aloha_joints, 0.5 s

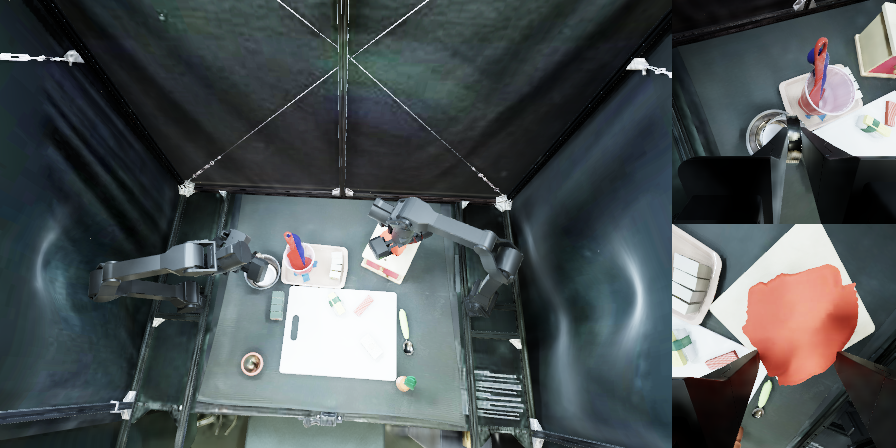R joints -35 98 86 -78 0 34, 153 -196 167, 0 0 -100, 44 -90 0, 64. L joints 15 61 62 -65 -19 -49, 100 240 206, 40 -36 -84, -46 -88 15, 9. Camera -242 -27 1243, 40 2 -92, 2 -100 -1
[0.268, 1.057, 1.086, -1.128, -0.325, -0.855, 0.10, -0.610, 1.711, 1.506, -1.367, -0.001, 0.597, 0.75]

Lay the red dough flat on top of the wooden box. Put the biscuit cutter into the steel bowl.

[0.271, 1.037, 0.988, -1.051, -0.325, -0.855, 0.04, -0.609, 1.710, 1.476, -1.338, -0.001, 0.598, 0.69]
